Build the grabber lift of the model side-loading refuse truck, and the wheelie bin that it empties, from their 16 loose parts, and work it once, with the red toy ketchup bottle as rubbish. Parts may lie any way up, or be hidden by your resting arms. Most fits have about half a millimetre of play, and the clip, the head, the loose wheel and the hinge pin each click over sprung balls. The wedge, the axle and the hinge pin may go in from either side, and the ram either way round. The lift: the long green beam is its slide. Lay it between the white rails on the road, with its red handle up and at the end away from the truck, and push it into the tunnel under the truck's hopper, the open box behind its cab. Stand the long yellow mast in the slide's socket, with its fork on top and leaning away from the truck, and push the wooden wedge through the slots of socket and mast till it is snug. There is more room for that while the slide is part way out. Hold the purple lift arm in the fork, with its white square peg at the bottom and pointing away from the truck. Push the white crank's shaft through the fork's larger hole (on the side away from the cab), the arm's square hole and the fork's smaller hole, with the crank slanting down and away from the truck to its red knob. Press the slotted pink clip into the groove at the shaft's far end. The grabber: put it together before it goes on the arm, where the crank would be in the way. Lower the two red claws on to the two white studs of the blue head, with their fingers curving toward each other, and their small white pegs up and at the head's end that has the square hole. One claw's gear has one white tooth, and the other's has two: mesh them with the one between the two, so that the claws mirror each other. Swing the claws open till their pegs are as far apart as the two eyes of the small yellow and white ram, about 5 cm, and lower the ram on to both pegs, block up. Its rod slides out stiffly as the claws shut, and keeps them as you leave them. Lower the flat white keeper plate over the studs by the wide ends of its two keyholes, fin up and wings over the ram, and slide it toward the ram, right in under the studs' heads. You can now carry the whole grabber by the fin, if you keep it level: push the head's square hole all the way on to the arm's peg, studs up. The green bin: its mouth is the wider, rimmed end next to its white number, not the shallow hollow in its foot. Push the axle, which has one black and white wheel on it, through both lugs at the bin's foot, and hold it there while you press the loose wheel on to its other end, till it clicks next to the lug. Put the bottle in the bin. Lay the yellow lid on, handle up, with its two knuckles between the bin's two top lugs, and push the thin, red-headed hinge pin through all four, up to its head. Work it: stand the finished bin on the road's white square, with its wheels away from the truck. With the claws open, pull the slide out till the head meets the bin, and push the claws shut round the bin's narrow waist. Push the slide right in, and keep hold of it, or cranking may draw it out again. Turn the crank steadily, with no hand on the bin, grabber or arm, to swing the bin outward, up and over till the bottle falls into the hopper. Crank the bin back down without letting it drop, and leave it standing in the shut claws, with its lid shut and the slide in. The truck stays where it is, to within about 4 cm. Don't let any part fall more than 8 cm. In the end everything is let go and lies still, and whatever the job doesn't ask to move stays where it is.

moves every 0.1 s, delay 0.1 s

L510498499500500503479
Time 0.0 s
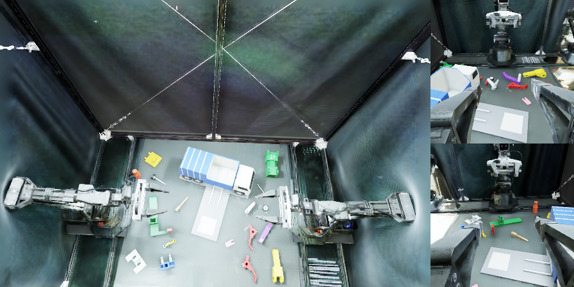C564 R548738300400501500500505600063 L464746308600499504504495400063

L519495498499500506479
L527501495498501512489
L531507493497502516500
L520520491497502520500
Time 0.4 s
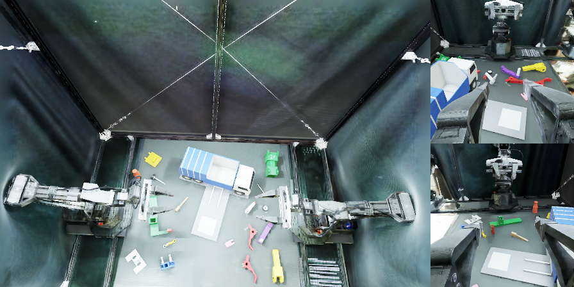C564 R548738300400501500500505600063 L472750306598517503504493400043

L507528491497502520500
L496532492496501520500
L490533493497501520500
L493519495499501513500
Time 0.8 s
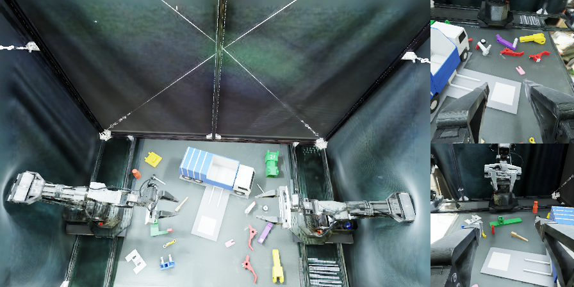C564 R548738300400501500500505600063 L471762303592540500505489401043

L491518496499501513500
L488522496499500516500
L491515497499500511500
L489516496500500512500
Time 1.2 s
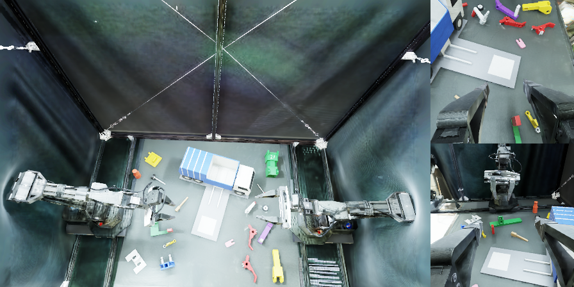C564 R548738300400501500500505600063 L466770302582557499506489401043

L486521496499500516500
L482526495500500520500
L481526496500500520500
L481524497500500520500
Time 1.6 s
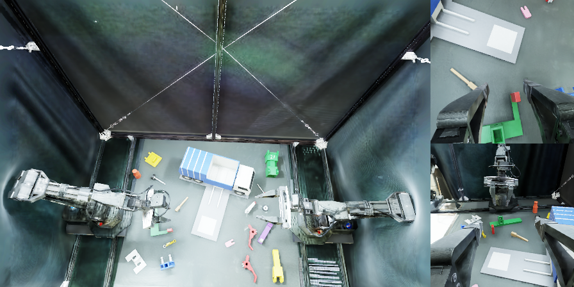C564 R548738300400501500500505600063 L459780301567574499510490401043

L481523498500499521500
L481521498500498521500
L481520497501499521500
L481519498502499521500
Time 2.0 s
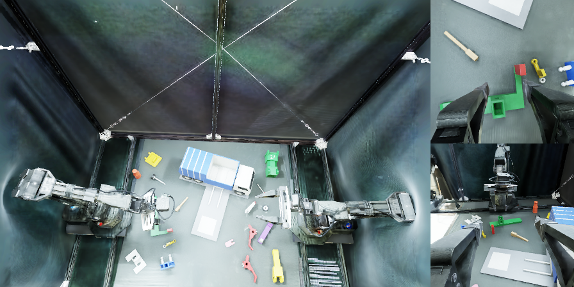C564 R548738300400501500500505600063 L451789300544590500514494401043

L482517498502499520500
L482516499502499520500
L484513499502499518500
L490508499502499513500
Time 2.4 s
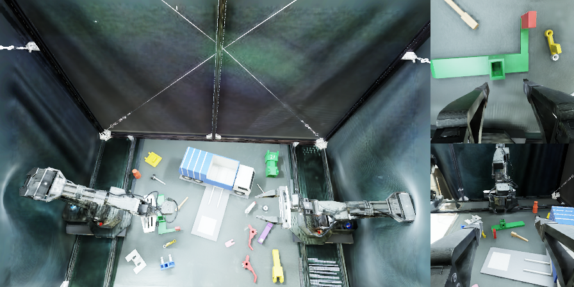C564 R548738300400501500500505600063 L443796300518598503516501401043

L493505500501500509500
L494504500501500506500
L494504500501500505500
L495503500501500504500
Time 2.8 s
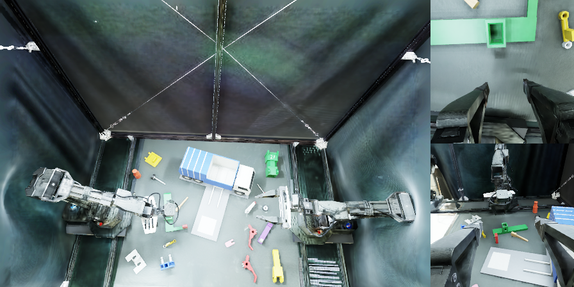C564 R548738300400501500500505600063 L440799300507600505516504401043

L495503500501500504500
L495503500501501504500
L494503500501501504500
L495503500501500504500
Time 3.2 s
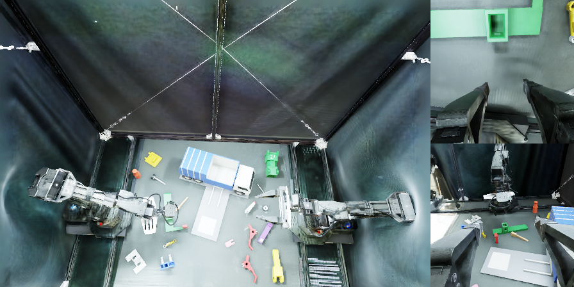C564 R548738300400501500500505600063 L438801300502600506516506401043

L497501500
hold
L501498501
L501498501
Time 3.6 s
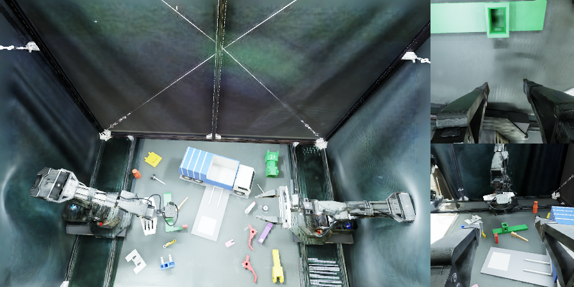C564 R548738300400501500500505600063 L436801300499600507516507401043

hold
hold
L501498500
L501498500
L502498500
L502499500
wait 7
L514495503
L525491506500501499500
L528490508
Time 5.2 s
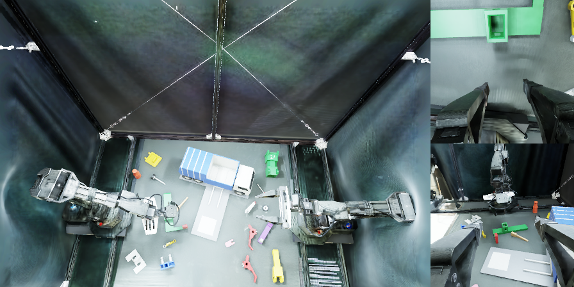C564 R548738300400501500500505600063 L441799300501600507515506401043

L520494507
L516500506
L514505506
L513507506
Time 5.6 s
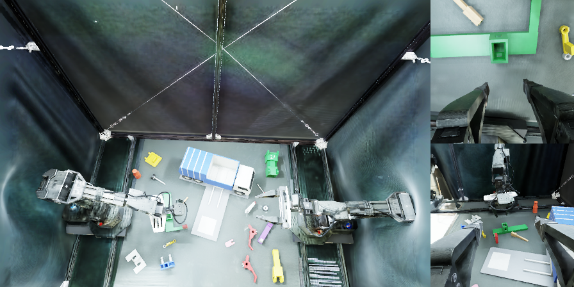C564 R548738300400501500500505600063 L448798302501600507515506401043

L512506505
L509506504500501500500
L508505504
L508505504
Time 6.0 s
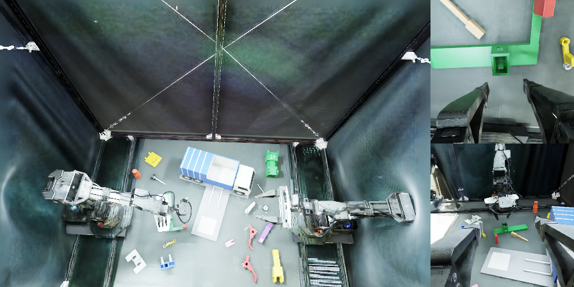C564 R548738300400501500500505600063 L452799303501600507514506401043

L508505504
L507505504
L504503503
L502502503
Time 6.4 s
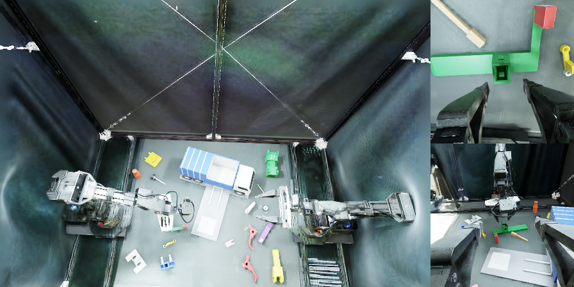C564 R548738300400501500500505600063 L454800303502600507514506401043

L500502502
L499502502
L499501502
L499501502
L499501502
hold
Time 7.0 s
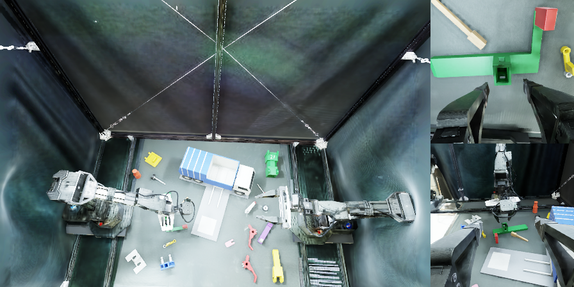C564 R548738300400501500500505600063 L455801304501600507514506401043

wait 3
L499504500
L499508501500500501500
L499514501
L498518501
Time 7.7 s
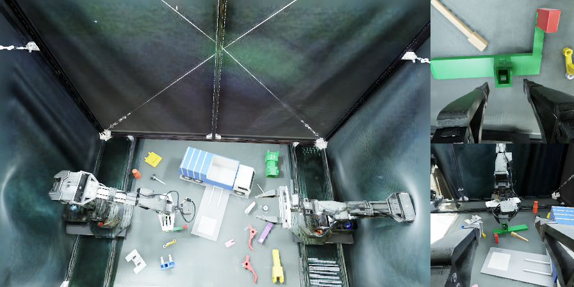C564 R548738300400501500500505600063 L455803304501600506514506401043

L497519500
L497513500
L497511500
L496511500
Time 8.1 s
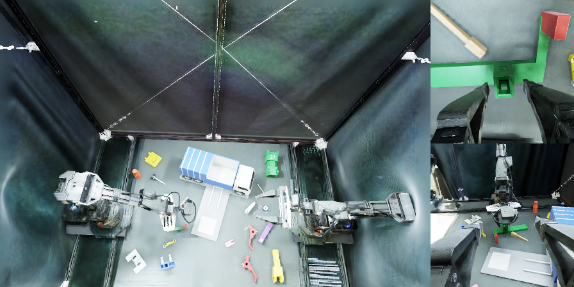C564 R548738300400501500500505600063 L456807304501600506514506401043

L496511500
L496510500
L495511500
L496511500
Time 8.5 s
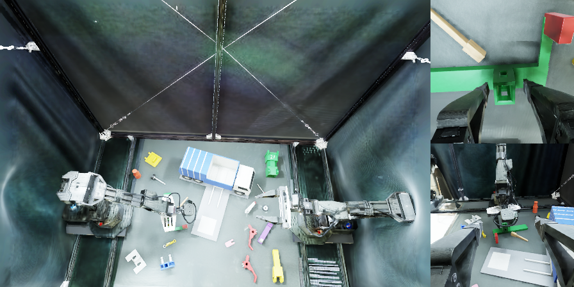C564 R548738300400501500500505600063 L456810304501600506514506401043

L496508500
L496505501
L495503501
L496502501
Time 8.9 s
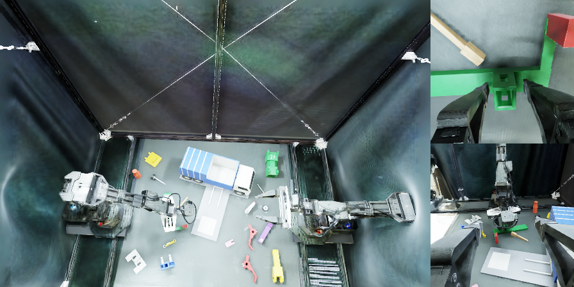C564 R548738300400501500500505600063 L456812304501600507514506401043

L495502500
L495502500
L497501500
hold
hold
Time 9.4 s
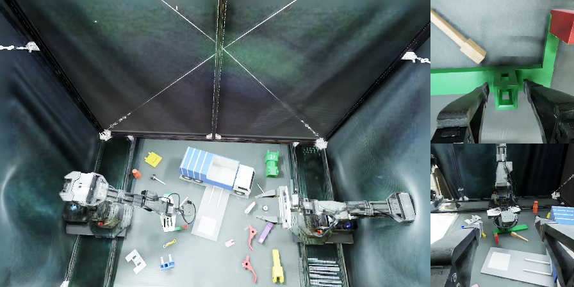C564 R548738300400501500500505600063 L454812304500600507514506401043

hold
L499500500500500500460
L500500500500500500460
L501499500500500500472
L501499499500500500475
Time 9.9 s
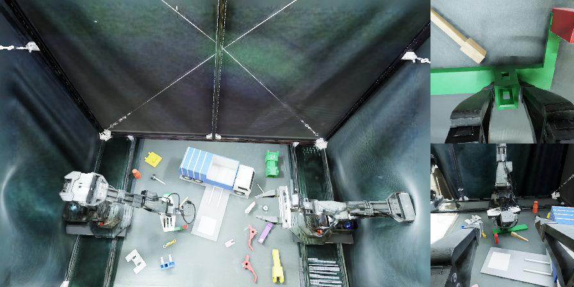C564 R548738300400501500500505600063 L454812304500600507514507401026

L500500500500500500475
L500500500500501500475
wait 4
L500494500
L499490500
L501481500
L504473500
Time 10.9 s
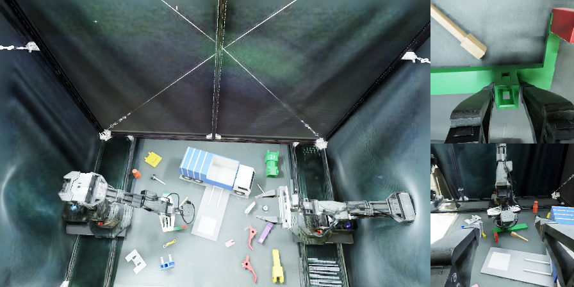C564 R548738300400501500500505600063 L453810304498600507513507401026

L522465501500504498490
L539460503500508497490
L547470504499510497490
L547482505499509498490
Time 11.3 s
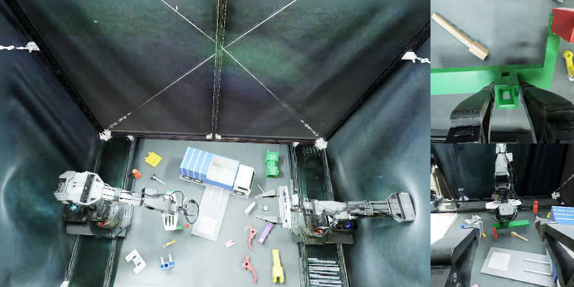C564 R548738300400501500500505600063 L462799305500600507504507400026

L546490506500508499490
L531494504500505499490
L532496504500505499490
L538497505499507498490
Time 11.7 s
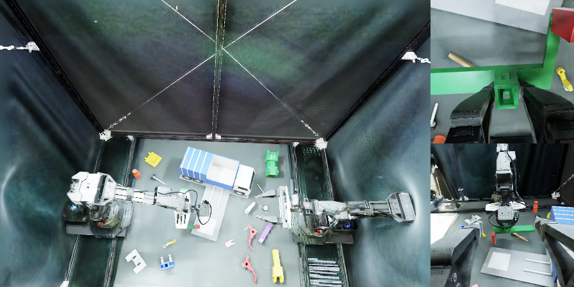C564 R548738300400501500500505600063 L475798307500600506493506400026

L545498505499508498490
L532497504500505498490
L532500504500505498490
L537502504500507498490
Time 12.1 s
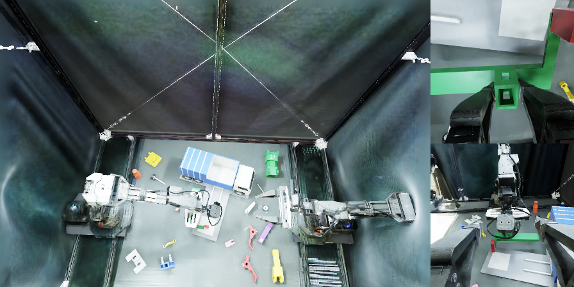C564 R548738300400501500500505600063 L485799308500600506485506401026

L541502505500508498490
L532500505500505498490
L525502504499503498490
L522504503499503497490
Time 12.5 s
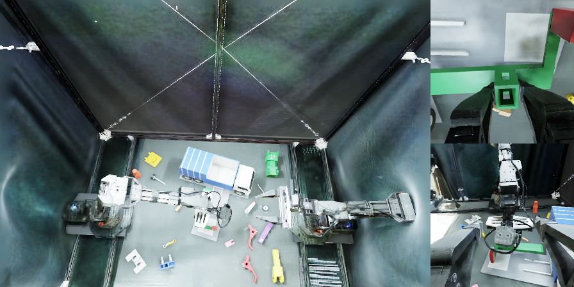C564 R548738300400501500500505600063 L495802309500600506477506403026

L520505503500503497490
L519503502500502497490
L517501502500501497490
L516499502500501497490
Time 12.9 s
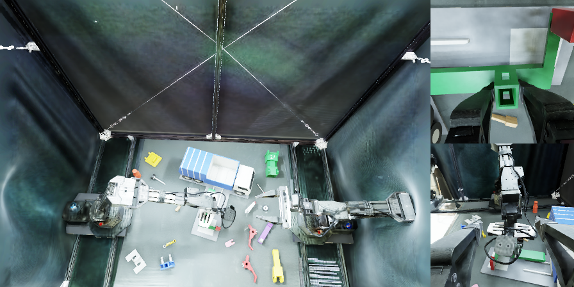C564 R548738300400501500500505600063 L499806309500600505473505404026

L514498502500501497490
L513498502500501497490
L513497502500501497490
L513497503500501497490
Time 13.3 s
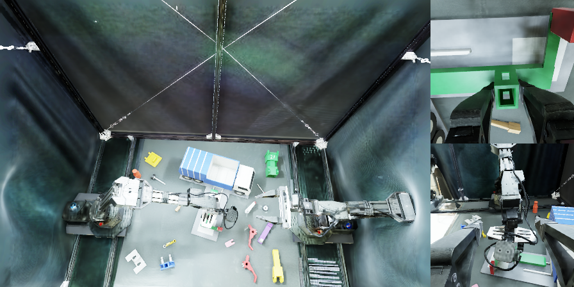C564 R548738300400501500500505600063 L501808309500600505471505404026

L511495502500500497490
L509493502500499497490
L508492502500499497490
L507492502500499497490
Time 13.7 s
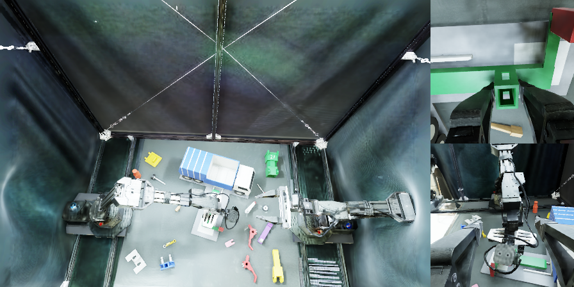C564 R548738300400501500500505600063 L503809310500600505471505405026

L506492502500499497490
L506492502500499497490
L506493501
L505494500
L503494500
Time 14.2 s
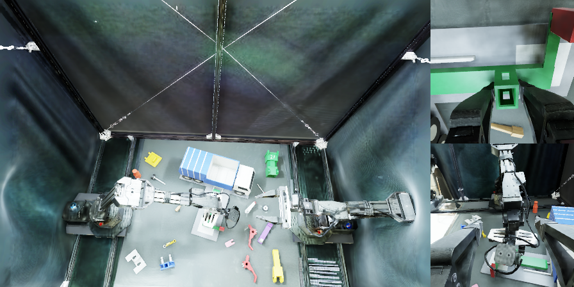C564 R548738300400501500500505600063 L504808310502600505471506404026

L502495500
L502495500
L501496500
L501496500
L501497500
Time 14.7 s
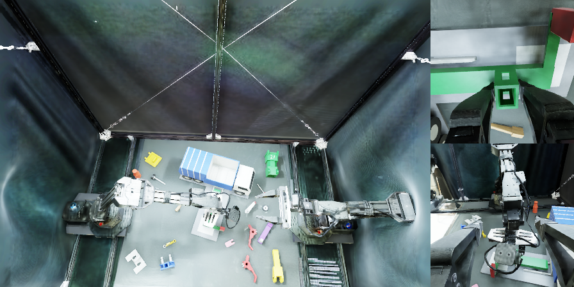C564 R548738300400501500500505600063 L504807310502600505471506404026

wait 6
L500502500
L500503500
L500505500
L500506500
L499507500
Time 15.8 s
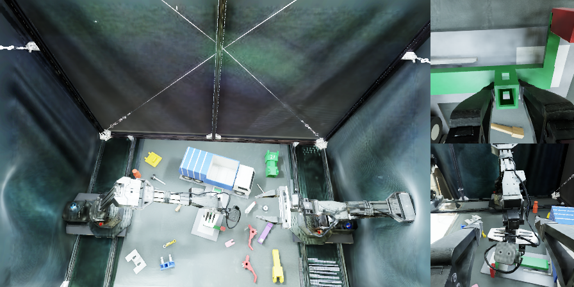C564 R548738300400501500500505600063 L505807310504600505471506404026

L499507500
L498507500
L497507500
L497507500
L497507500
L497507500
L497507500
L497506500
L497505500
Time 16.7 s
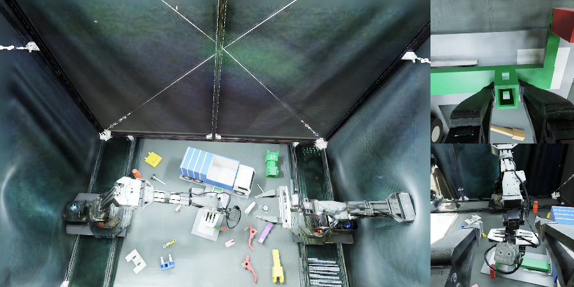C564 R548738300400501500500505600063 L505808310504600505471506404026

L498504500
L499502500
L499502500
hold
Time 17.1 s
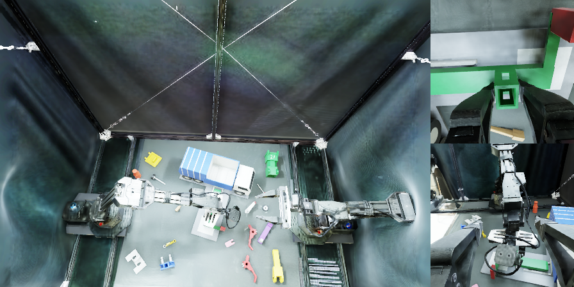C564 R548738300400501500500505600063 L505809310503600505471506404026

hold
L499500500
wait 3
L500500499
L500501500
L500502500
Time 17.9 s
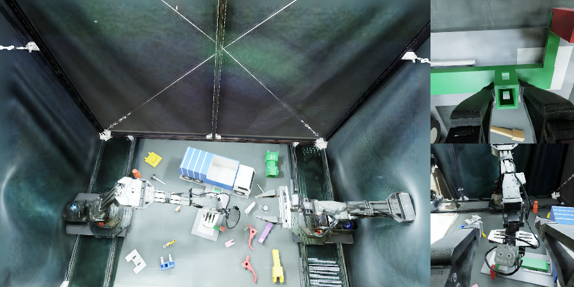C564 R548738300400501500500505600063 L504809310503600505471506404026

L500503500
L500503500
L500504500
L499506500
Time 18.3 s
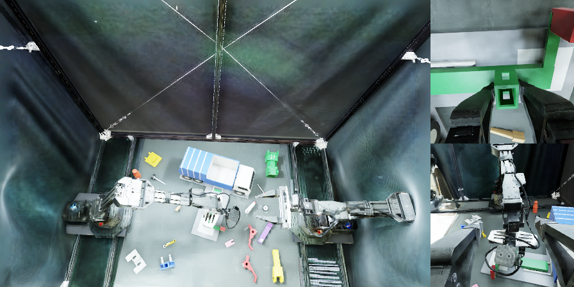C564 R548738300400501500500505600063 L504810310503600505471506404026

L500507500
L500506500
L500503500
L499502500
